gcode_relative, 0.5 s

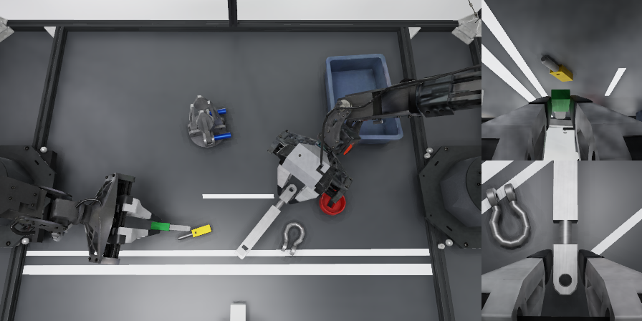R -5 -97 60, -49 41 -77, 64 77 1, 20. L -63 155 59, -7 -72 -70, 100 -9 0, 14. Camera -130 -14 704, 29 1 -96, 0 -100 -1

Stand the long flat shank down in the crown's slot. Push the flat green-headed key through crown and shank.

T1 G91 G1 X6.6 Y13.2 Z45.7 A2.0 B-0.5 C-1.7 S0.0
T2 G91 G1 X0.5 Y0.2 Z0.2 A0.1 B0.2 C0.0 S0.0
